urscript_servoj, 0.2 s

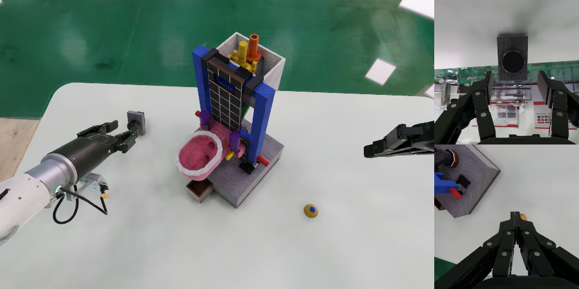R joints 131 -33 -90 72 -72 -75 105, 463 -261 222, 26 36 -89, 1 -93 -37, 0. L joints -91 43 107 -76 33 -24 147, 613 261 70, 78 -18 -59, 23 97 1, 56. Camera 238 -3 651, 49 4 -87, 2 -100 -3
servoj([2.2801, -0.5684, -1.5791, 1.2522, -1.2496, -1.3074, 1.8338]) # right
rq_move(255) # right
servoj([-1.5798, 0.7491, 1.8760, -1.3326, 0.5780, -0.4126, 2.5661]) # left
rq_move(106) # left

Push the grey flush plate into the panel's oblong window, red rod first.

servoj([-1.5741, 0.7733, 1.8654, -1.2876, 0.5862, -0.3910, 2.5518]) # left
rq_move(104) # left
